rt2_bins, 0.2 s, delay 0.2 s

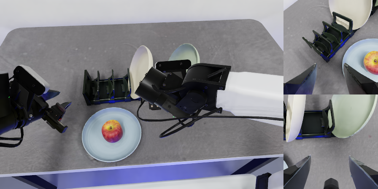R 268 -88 177, 66 -13 -74, -9 -99 9, 56. L 259 209 204, 69 -37 -62, -64 -72 -27, 39. Camera -41 25 607, 59 -5 -80, -8 -100 0

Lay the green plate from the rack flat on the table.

0 137 118 127 127 125 110 112 128 128 128 128 128 128 136
